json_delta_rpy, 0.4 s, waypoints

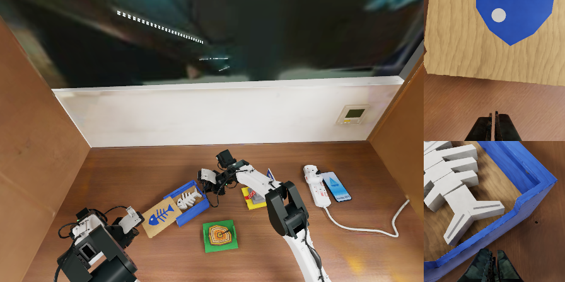R 435 123 54, -2 70 -71, 100 2 0, 0. L 243 395 59, 34 -36 -87, -75 -66 -2, 0. Camera -49 68 882, 69 2 -72, 0 -100 -3

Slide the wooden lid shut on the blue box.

{"right": {"rotation": {"roll": 0.1, "pitch": 0.0, "yaw": 0.0}}, "left": {"position": {"x": 0.7, "y": -3.9, "z": -1.9}, "rotation": {"roll": -0.1, "pitch": 1.0, "yaw": -0.2}}}
